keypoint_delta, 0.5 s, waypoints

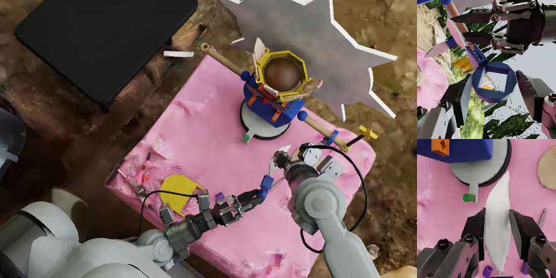R 188 1107 248, -11 87 48, 76 39 -52, 27. L 125 1098 146, 90 -13 42, 8 -89 -45, 46. Camera 1275, 0 97 26, 100 0 0

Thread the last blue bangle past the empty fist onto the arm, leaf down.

R501499503521510488480489516 L500500500496541520504459480
